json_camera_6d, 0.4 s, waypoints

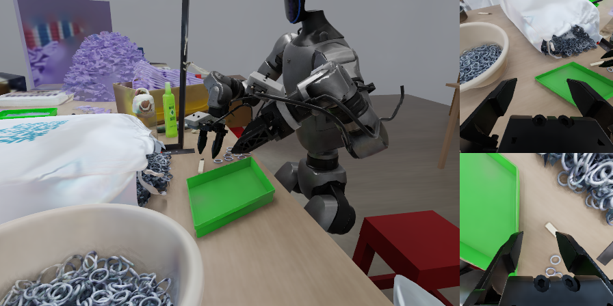R -65 -2 937, -23 97 12, -71 -24 66, 52. L 22 -22 581, -79 47 40, 24 -37 90, 82. Camera 406, 0 -93 -36
{"right": {"position": [-0.065, -0.002, 0.937], "rotation": [-0.667, -0.067, -0.742, -0.710, -0.245, 0.660], "gripper": 0.052}, "left": {"position": [0.022, -0.022, 0.581], "rotation": [-0.571, -0.802, -0.178, 0.239, -0.369, 0.898], "gripper": 0.082}}

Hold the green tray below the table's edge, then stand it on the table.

{"right": {"position": [-0.065, 0.018, 0.894], "rotation": [-0.691, -0.087, -0.718, -0.678, -0.269, 0.684], "gripper": 0.045}, "left": {"position": [0.022, -0.023, 0.581], "rotation": [-0.571, -0.802, -0.178, 0.239, -0.369, 0.898], "gripper": 0.082}}
